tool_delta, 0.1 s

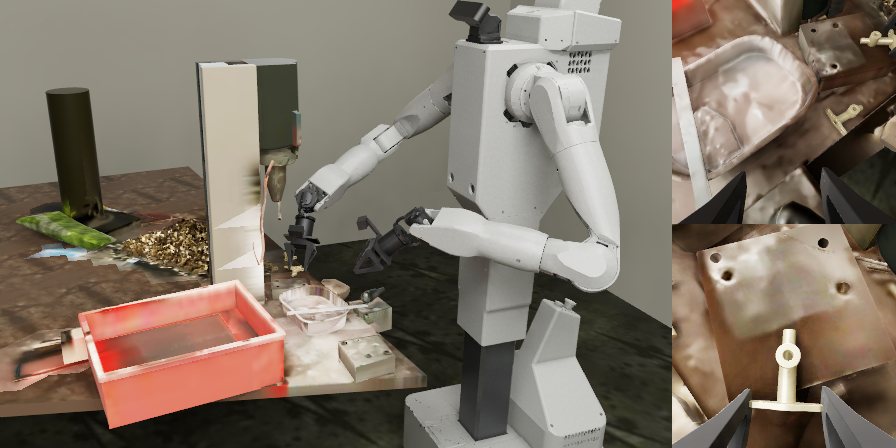R -115 841 1929, -14 81 -57, -98 -3 21, 43. L 62 753 1730, -75 65 13, 18 0 98, 45. Base. Head -6 56. Camera 888, 0 34 94, 100 0 0

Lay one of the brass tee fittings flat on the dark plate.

R502501501499501500519 L500500500500500500526 B500500500
